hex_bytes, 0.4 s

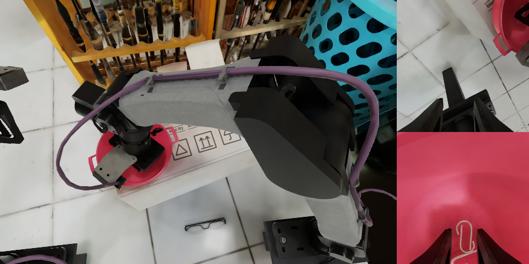R -109 522 166, -9 99 -12, -80 0 60, 22. L -305 364 158, 24 97 -9, 92 -26 -28, 27. Camera 539, 6 90 43, 100 -6 0

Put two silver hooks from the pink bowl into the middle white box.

800800800800800800E3C800800800800800800AFC
